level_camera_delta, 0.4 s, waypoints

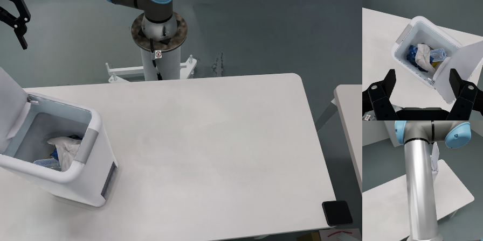R -317 452 368, 18 88 -43, -94 2 -35, 79. Camera 994, 2 89 46, 100 -2 0

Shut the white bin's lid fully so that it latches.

R365495530496528496501
